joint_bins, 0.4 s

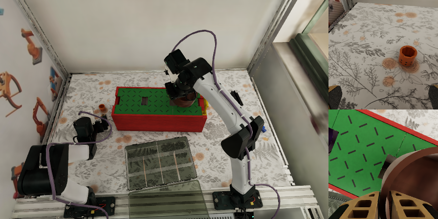R joints 34 117 131 -80 3 14, 387 -56 240, 36 17 -92, 34 -94 -4, 9. L joints 1 90 23 41 -11 -2, 386 339 65, 88 19 -43, 20 -98 -2, 93. Camera -102 16 879, 54 -3 -84, -5 -100 1

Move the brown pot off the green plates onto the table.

119 95 104 123 135 143 0 128 128 128 128 128 128 255
